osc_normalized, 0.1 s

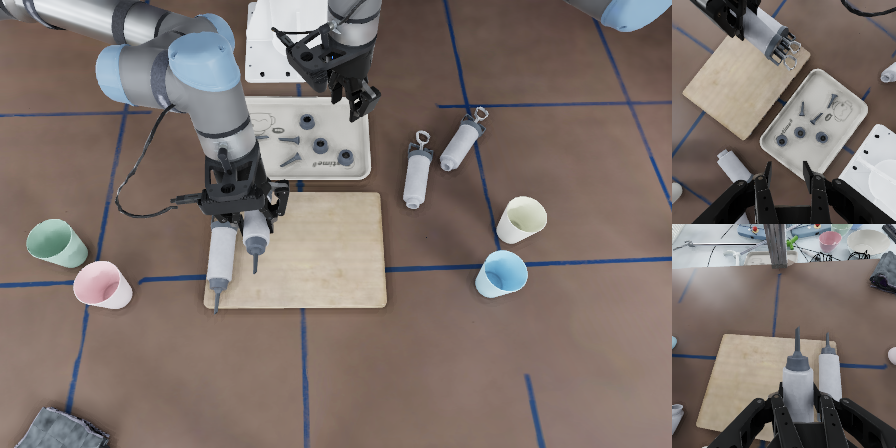R 553 -81 122, 31 9 -95, 5 -100 -8, 44. L 338 85 170, 0 0 -100, -82 -57 0, 51. Camera 861 11 809, -41 6 -91, 6 100 4

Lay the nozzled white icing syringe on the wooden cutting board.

[0.021, -0.001, -0.078, -0.003, 0.048, -0.002, 0.91, 0.003, 0.005, -0.082, 0.000, 0.000, -0.014, -0.13]
